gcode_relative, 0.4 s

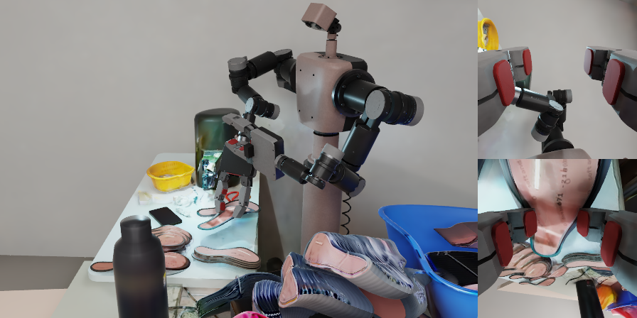R 415 40 65, 31 27 -91, -54 84 7, 55. L 425 81 402, 30 -95 13, 12 17 98, 83. Camera 945 1617 889, -32 -88 -34, -94 34 0

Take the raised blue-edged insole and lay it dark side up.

T1 G91 G1 X0.0 Y0.0 Z0.0 A0.0 B0.0 C0.0 S54.7
T2 G91 G1 X0.0 Y0.0 Z0.0 A0.0 B0.0 C0.0 S85.7
